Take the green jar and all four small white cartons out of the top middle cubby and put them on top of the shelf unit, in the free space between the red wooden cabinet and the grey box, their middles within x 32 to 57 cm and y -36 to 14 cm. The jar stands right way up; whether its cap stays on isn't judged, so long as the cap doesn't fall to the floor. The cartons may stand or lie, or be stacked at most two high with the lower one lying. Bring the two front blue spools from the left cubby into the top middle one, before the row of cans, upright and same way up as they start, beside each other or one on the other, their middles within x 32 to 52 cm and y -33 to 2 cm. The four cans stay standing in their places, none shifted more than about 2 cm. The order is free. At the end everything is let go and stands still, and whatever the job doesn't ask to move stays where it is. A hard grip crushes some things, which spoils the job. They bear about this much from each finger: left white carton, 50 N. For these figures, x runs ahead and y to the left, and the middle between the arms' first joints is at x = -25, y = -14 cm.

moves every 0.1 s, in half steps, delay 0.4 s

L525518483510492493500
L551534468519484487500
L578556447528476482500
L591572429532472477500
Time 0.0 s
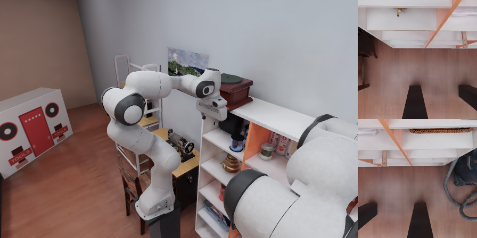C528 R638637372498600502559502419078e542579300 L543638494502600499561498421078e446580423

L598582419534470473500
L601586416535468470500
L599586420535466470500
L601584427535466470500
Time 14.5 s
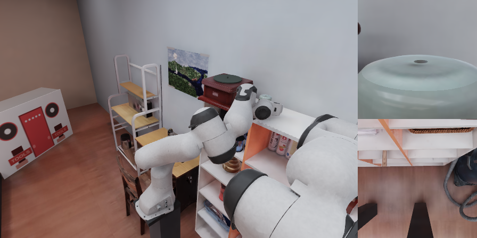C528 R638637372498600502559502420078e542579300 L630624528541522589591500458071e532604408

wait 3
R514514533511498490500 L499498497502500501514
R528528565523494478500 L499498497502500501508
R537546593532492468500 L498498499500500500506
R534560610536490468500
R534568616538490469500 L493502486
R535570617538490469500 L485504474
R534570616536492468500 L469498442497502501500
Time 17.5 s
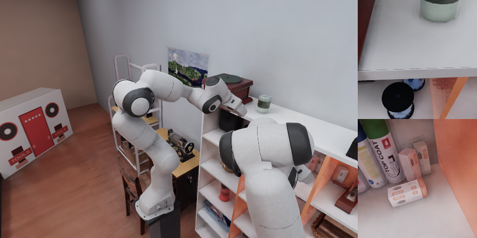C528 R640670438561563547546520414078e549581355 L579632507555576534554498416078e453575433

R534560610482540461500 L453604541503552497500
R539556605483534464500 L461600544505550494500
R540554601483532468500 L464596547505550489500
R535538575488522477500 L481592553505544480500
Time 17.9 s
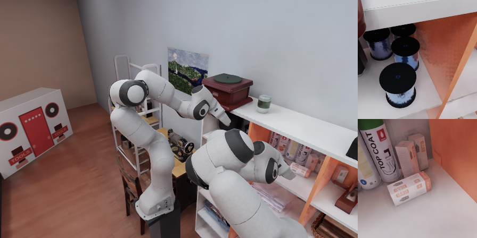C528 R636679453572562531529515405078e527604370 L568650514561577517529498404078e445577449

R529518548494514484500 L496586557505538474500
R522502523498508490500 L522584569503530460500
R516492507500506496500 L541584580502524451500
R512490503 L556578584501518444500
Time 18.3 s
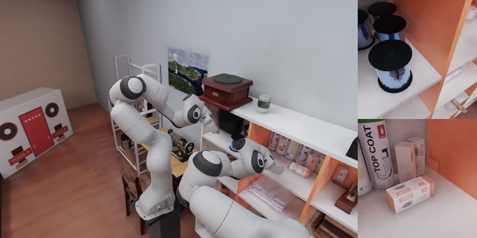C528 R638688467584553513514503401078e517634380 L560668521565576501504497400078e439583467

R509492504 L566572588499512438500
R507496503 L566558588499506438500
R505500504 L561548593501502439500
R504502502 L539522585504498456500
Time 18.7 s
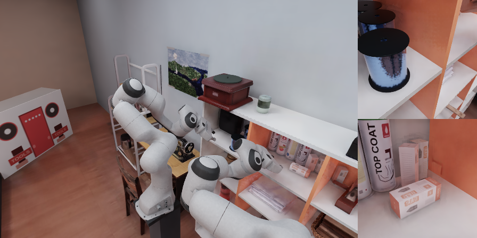C528 R640690471586550509511500401078e518643384 L561685527576564488488496401078e434600490

L519500576509494471500
L500484568513494486500
L487478562517496497500
L482478560519496502500
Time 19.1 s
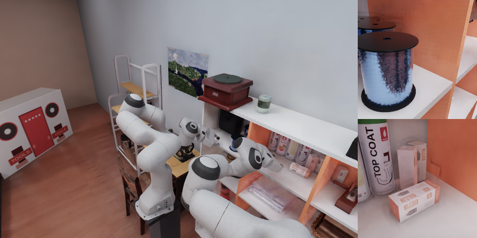C528 R641689471587549508509500400078e519643384 L571698532589541479480494402078e430630508

L480480559518496504500
L480484550515498505500
L482490531509498504500
L487496514504500506500
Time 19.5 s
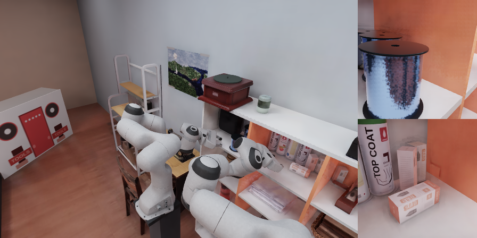C528 R641689471587549508509500400078e519643384 L575699534593530480481493402078e429645511

L494500499
L499502493
L501502492
L503502493
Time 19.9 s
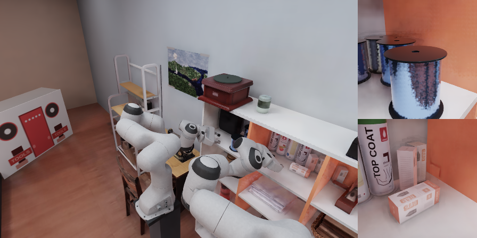C528 R641689471587549508509500400078e519643384 L572697541593532484483500402078e428644510

L505500494
L505500494
L503500497
hold
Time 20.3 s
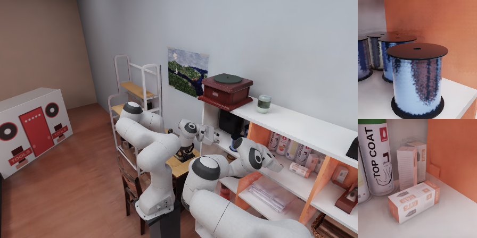C528 R641689471587549508509500400078e519644384 L571697542593534483482500402078e427642509

hold
hold
hold
R523516508500504504500
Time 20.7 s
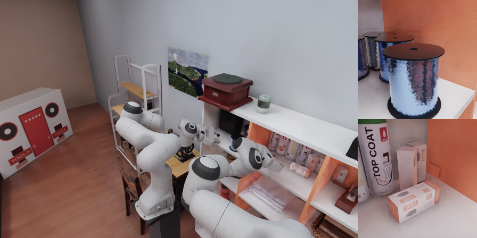C528 R641689471587549508509500400078e519644385 L572697540593534483482499402078e428642509

R547530517500510509500
R570544525500516515500
R588550533501518518500
R596550541500518520500
R593548542502518521500
R586548543502518521500
R581546545502518521500
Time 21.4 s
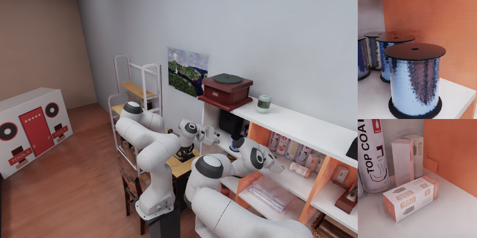C528 R645693472585552503504500400078e524644388 L572697541593534483482499402078e428642509

R576546545503518519500
R581540534501512513500
R584536522501506507500
R578528513
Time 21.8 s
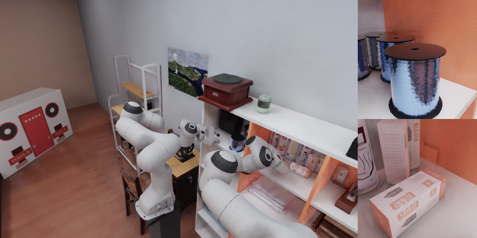C528 R659701475580560495494500400078e538645397 L572697541593534483482499402078e428642510

R569522507e568504515
R551510509e552496510
R538500513
R521492512
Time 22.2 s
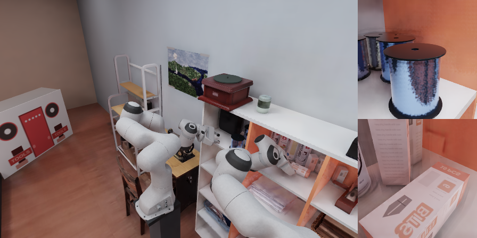C528 R671708478575565489487499401078e552647402 L572697541593534483482499402078e428642510

R509486510
R492486499504498502500
R482486487504500502500
R473486477504502502500
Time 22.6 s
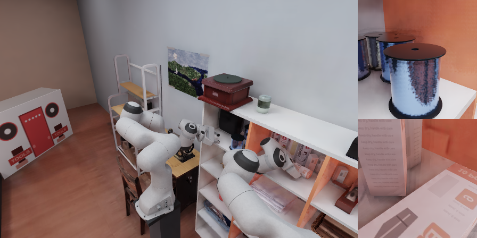C528 R679712477575565488486498401078e559649403 L572697541593534483482499402078e428642510

R465486467504504502500
R466484467
R472482470
R480482476503502503495
R487482481503502503495
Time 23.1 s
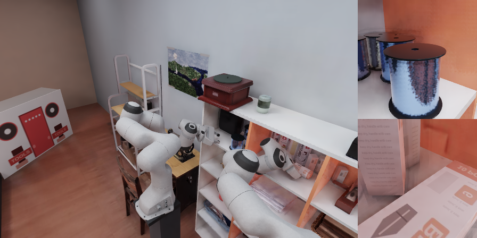C528 R678712476575564488485499401078e558649403 L572697541593534483482499402078e428642510

R489482484504500506494e491462496
R492482488504500506494e494462495
R491482490504500506494
R491482491504500506494
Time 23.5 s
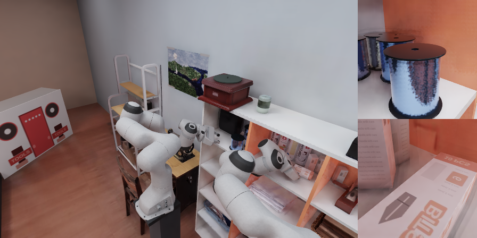C528 R675712474576563487484499401072e554649402 L572697541593534483482499402078e428642510

R489484495504500506494
R490486498502500505494
R492492499501498503494
R497496501500498500494
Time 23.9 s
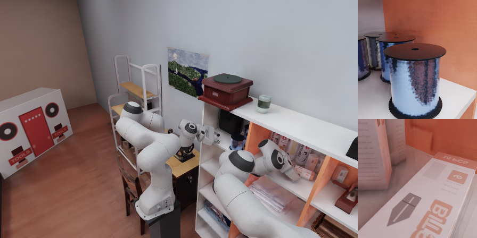C528 R675712473576563486483499401059e554648402 L572697541593534483482499402078e428642510

R502500501498498499494
R504502500498498499494
R506502501498498499494
R506502501498498499494
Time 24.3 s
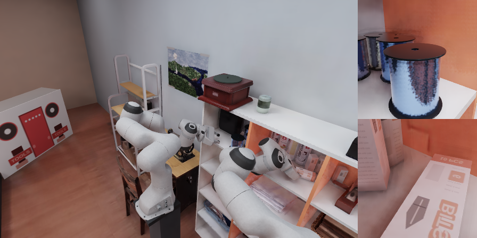C528 R673710472574566487483500401044e553644402 L572697541593534483482499402078e428642510

R506502501498500499495
R506502501498500499495
R501494498498500495507
R498486495497500492500
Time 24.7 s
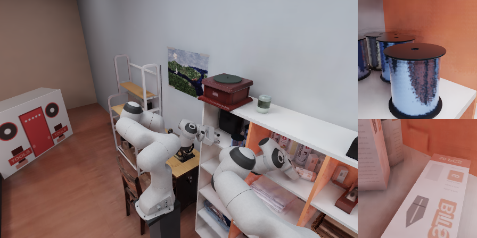C528 R673710472574566488483500401037e553643402 L572697541593534483482499402078e428642510

R489474491497494483500
R478462486495490476500
R480464487497492477500
R484472491497494481500
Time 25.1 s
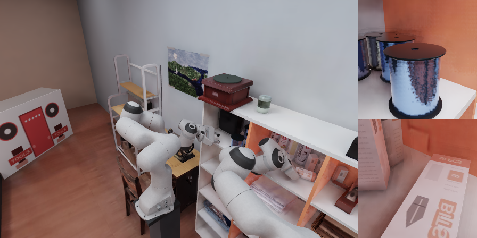C528 R673710472574566488483500401037e552643401 L572697541593534483482499402078e428642510

R494480495498498486500
R503484497499500488500
R509484500499500488500
R508484501500500489500
